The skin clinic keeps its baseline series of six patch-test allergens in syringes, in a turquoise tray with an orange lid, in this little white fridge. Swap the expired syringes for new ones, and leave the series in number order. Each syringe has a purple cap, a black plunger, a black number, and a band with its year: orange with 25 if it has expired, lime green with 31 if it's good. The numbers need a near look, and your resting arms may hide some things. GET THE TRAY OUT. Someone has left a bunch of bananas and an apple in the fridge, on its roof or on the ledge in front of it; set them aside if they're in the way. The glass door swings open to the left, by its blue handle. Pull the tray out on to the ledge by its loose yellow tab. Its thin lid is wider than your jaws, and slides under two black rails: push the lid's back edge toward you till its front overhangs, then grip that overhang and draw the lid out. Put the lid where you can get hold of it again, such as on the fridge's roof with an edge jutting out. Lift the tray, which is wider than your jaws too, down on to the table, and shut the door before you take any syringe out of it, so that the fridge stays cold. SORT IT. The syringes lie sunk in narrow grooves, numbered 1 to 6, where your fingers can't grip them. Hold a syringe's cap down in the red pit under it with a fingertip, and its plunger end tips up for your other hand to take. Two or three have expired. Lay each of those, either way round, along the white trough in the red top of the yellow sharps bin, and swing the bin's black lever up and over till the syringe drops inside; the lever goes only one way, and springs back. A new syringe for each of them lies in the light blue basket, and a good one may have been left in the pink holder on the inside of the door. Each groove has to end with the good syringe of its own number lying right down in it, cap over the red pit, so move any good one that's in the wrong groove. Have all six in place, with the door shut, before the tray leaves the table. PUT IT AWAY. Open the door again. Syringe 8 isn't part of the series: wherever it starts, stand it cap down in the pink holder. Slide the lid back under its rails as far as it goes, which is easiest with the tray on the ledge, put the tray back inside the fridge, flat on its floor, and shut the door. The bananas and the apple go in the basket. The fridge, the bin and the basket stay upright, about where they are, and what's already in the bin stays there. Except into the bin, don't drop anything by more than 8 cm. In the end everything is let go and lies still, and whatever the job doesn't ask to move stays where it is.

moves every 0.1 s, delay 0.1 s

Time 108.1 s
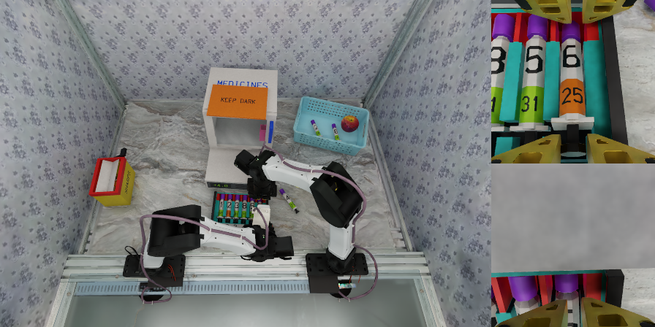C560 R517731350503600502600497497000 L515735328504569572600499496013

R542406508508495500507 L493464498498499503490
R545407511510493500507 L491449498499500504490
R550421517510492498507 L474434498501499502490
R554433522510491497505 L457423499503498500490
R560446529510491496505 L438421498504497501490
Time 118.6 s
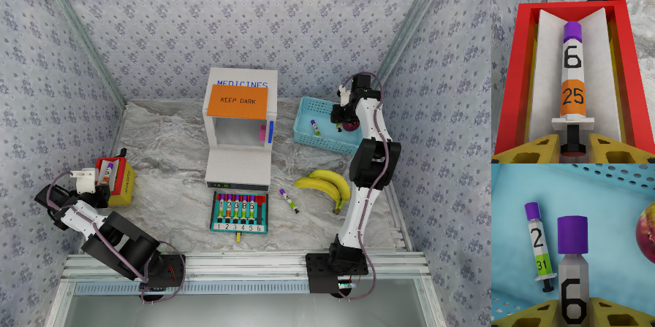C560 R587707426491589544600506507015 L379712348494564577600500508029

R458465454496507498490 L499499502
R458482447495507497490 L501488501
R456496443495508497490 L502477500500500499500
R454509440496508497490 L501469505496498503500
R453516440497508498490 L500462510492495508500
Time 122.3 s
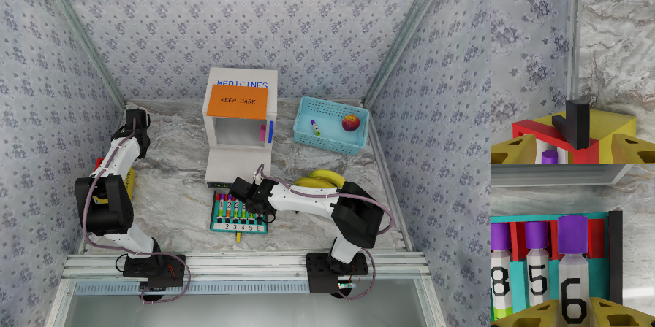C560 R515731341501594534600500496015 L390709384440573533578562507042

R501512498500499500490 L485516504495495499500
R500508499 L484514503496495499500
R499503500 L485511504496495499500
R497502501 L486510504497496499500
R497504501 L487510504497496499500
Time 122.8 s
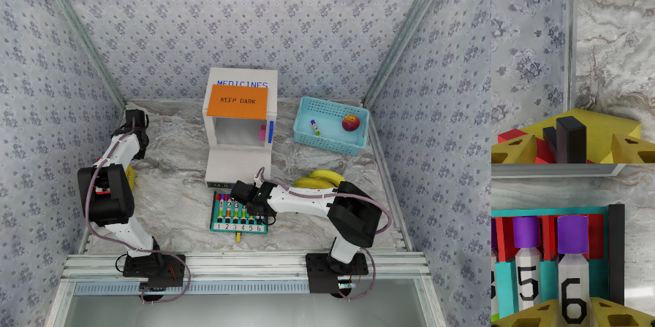C560 R515734340501594534600500496015 L386716386439575526579562507042

R499506500 L490507501497497499500
R500507500 L493504501498498499500
R500506501 L495501500
R500504503 L496500499
R500502503 L496500499
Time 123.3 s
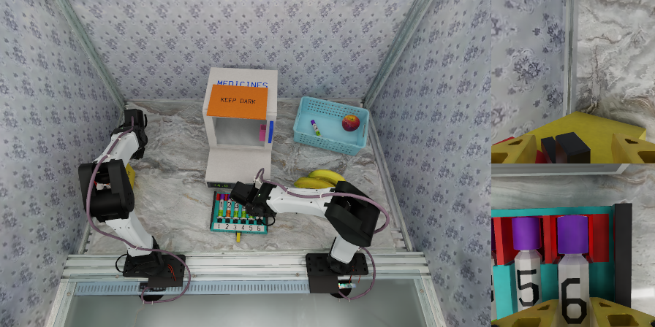C560 R515736340501594534600500496015 L384717387439575524579561507042

R501501503 L496500499
R501501502 L497501499
R501501502 L499503498
R502501502 L501504497
R502501502 L501503496
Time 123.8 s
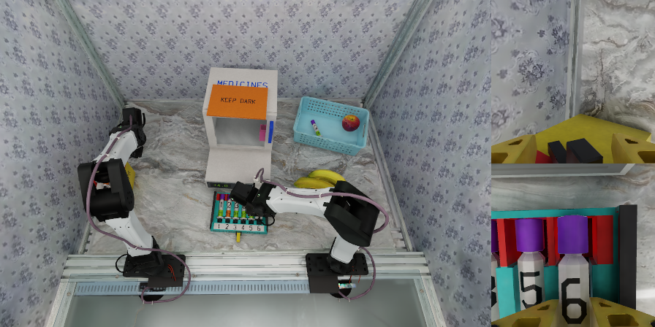C560 R515736340501594534600500496015 L383717387439575524578562508042

R501501502 L501502497
L501501498
hold
hold
hold
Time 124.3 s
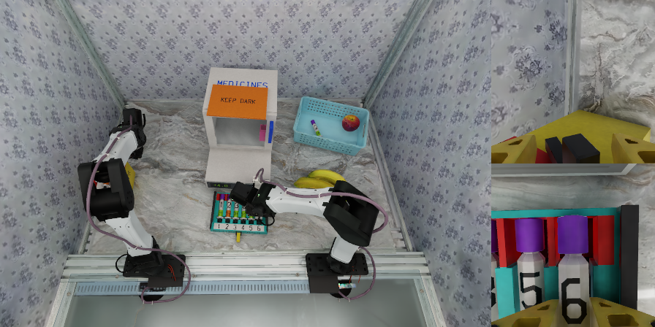C560 R515736340501594534600500497015 L383717386439576523579561507042

hold
R502500500 L496497499
R502499500 L492494498500500498500
R502499500 L490488497500500495496
L491483498500501492500
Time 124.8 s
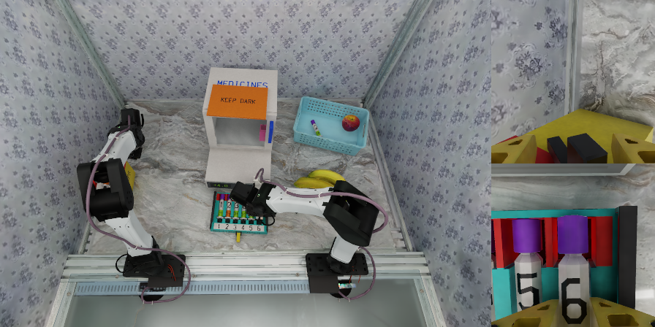C560 R515736341501594534600500498015 L381716385441578521581558509040

L493480499500503490493
L492479499500504490495
L489481499501504490493
L488483499501504489495
L486488500501504489495
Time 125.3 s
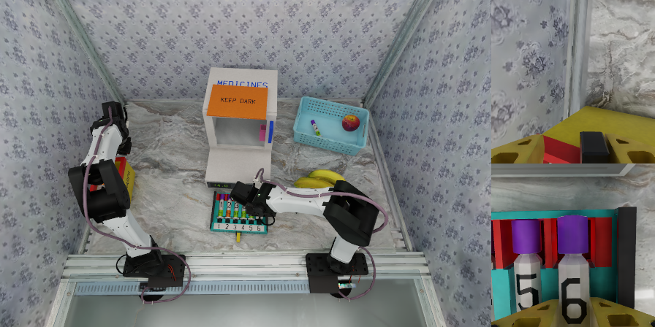C560 R515736341501594534600500497015 L377711385452585523588547510031

L484491500501504490500
L483498501501504491500
L482503501500504491500
L482506501500504492500
L482509501500504492500
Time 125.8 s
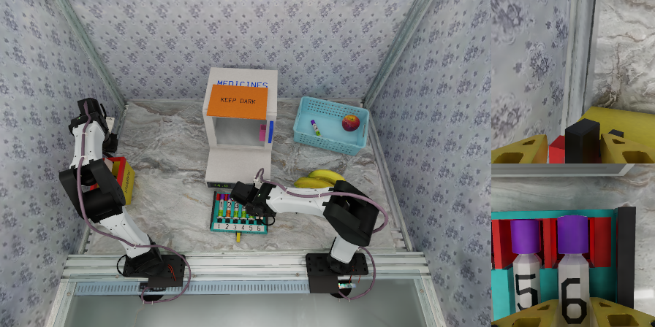C560 R515736341501594534600499497015 L369709384464590525593534512029

L483510501500503493500
L485511501500503494500
L490509501500503496500
L495505501500503498500
L499503502500503500500
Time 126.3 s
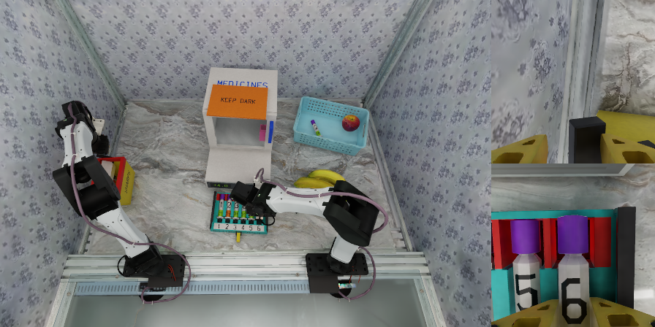C560 R515736341501594534600499497015 L364711383470592526595527513029

L499502502499503500500
L499502502499503501500
L499502502499503501500
L504497501499502503500
L509490500499500506500
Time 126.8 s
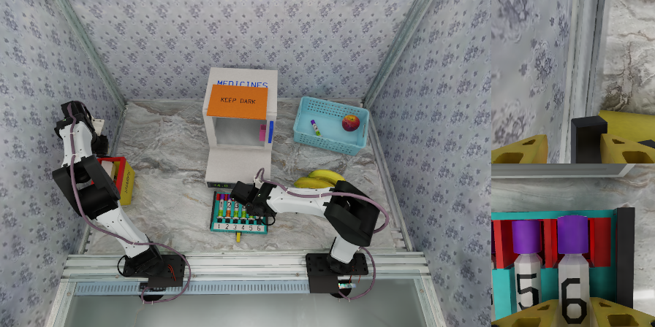C560 R515736341501594534600500497015 L364711384470592526595528512029

L517480498499500506500
L522469494500500507500
L528464482506496501500
L529460469513491496500
L530466453520487489500
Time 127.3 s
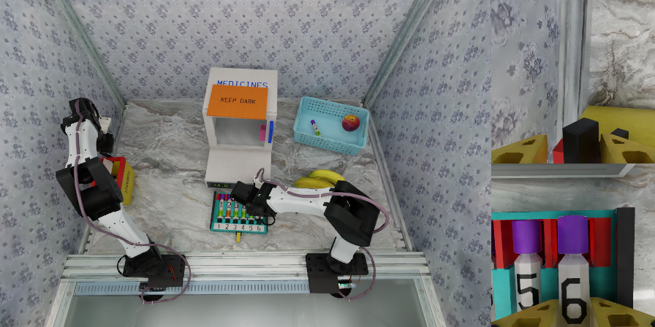C560 R515736341501594534600500497015 L371706382469591527595529510029

L531477444523485483500
L526485448523485482500
L523487459523487484500
L518488475521491488500
L515490483518493491500
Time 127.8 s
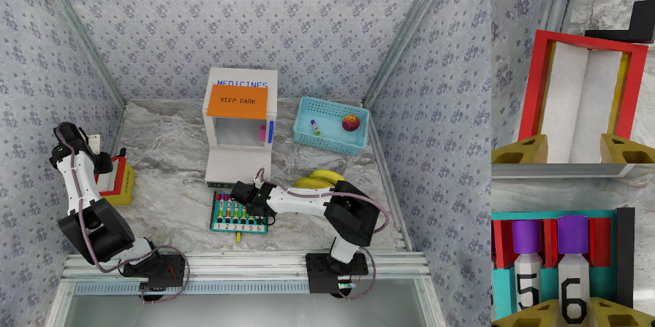C560 R515736341501594534600500497015 L380701358479589540594508532029

L510491495514496495500
L507492502511498497500
L505492506508499499500
L503493506507499500500
L503493505507499500500
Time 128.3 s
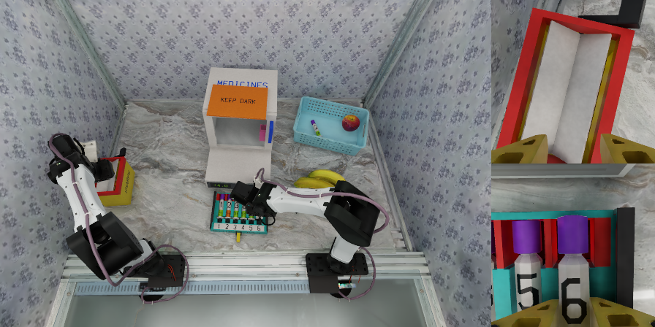C560 R515736341501594534600500497015 L382700356482587545594502535029

L503493505507499500500
L502493504506499501500
L501495503504499501500
L501497502
L501500502
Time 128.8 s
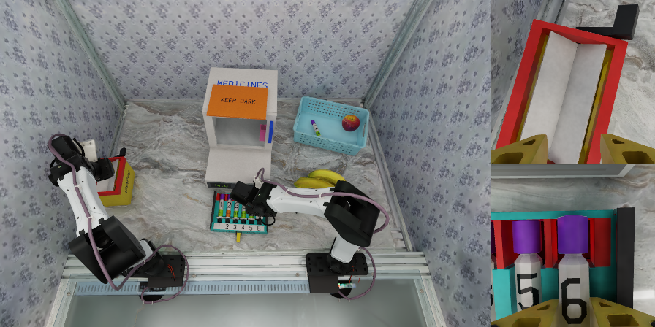C560 R515736341501594534600500497015 L382698357480584550593500536029

hold
hold
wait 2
R500500499500500500514
hold
hold
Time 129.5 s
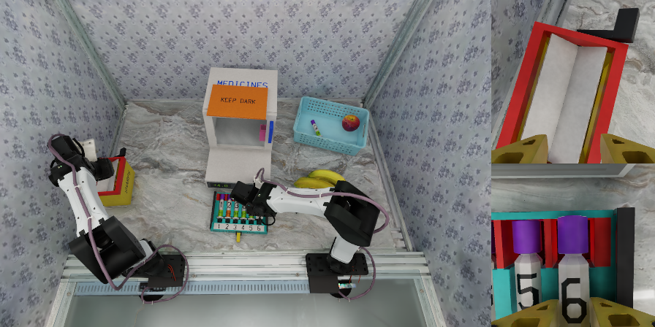C560 R515736341500594534600501497028 L382698357480584550593500537029

R501501499500500499489
R501501499499500499490
R501500499499500499495
hold
hold
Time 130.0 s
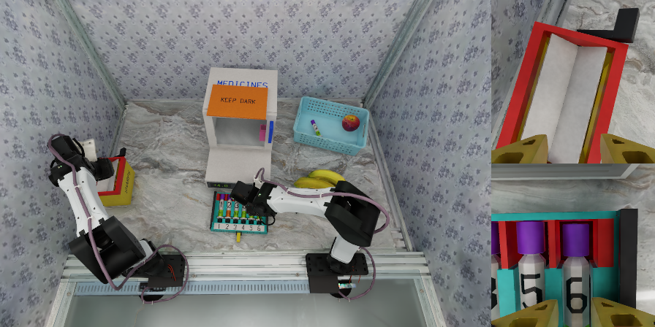C560 R515736341500594534600501497018 L382698357480584550593500537029

R502489495
R503479492499500498500
R501472482499500499508
R496467474501501501508
R494473472501500502506
R496479475
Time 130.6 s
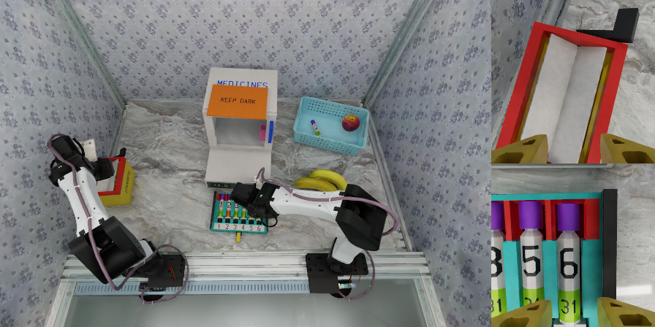C560 R515728333500594533600500499026 L382698357480584550593500536029

R499487488
R499491495
R498493499
R497493500
R496493500
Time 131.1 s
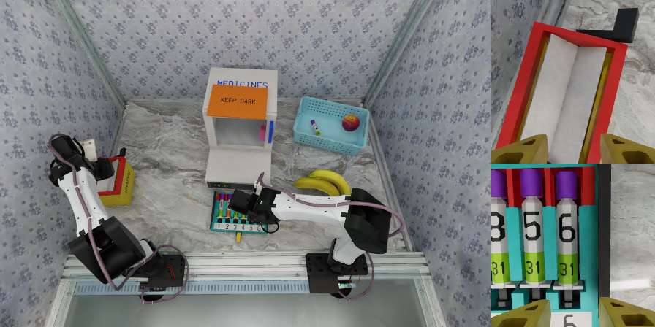C560 R516726331502595532600499497027 L382698357480584550593500536029

R496494501
R497495501
R499497502
R500498502
R501499502
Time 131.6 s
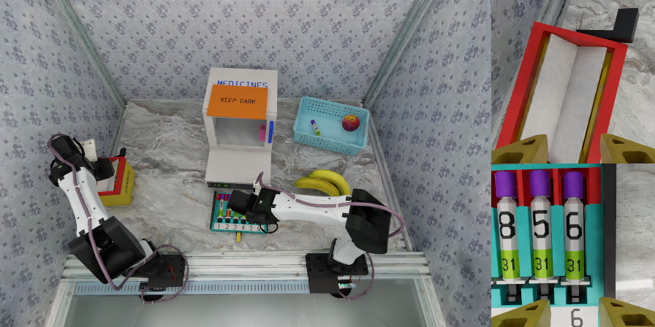C560 R515725331501594533600500497027 L382698357480584550593500536029

hold
hold
hold
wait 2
R501495514496496499500 L517504489501502499500
R503489528492493498500 L533507480502503499500
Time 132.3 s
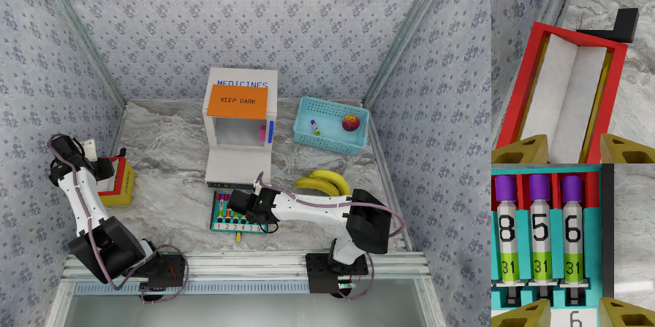C560 R515724331501594534600500498027 L383699356481585550593500536029

R502484544488496499491 L554509466503504499500
R502486551485498499491 L564504460505503500500
R489498538481497497488 L566507455505500499500
R476507524479495497493 L563512452503497498500
R457517506479495498492 L561516456503495498500
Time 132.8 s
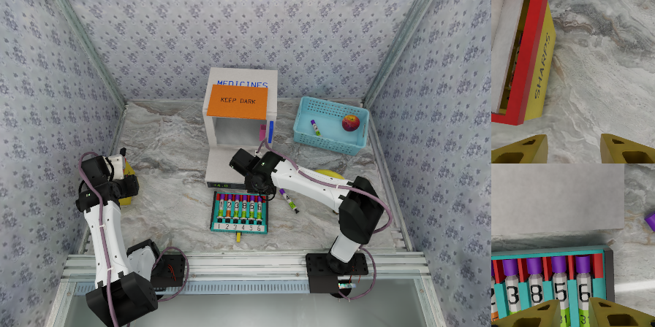C560 R511714354500596527600502493012 L411702343487580558597499524029

R444522494479496499495 L559517462504494498500
R443528487481496499491 L559519468505491496500
R444532482483496500495 L554521473506485494500
R463540482486498499500 L551522480508485497500
R479545486488500499500 L554524487509487499500
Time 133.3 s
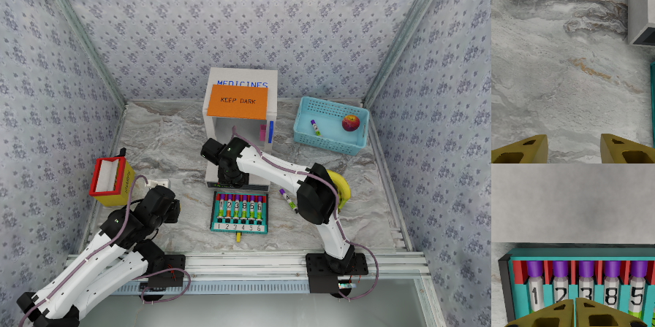C560 R488719354497599514600503500000 L445710330503579561600494504029

R493545489490501498500 L563526493511492499500
R496542492492501499500 L567524501513492495500
R497537493492501499500 L567519506514494491500
R497532493493501499500 L568517506513497491500
R497528493493501500500 L562509506511499490500
